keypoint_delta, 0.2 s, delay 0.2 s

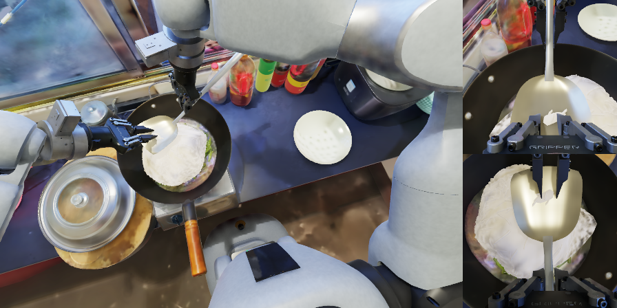R -130 546 290, -20 97 -14, -58 0 82, 12. L -220 566 230, 53 76 38, 58 0 -81, 20. Camera 886, 0 96 29, 100 0 0

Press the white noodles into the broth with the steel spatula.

R501500500492500510506500490 L501506500501501496496501503
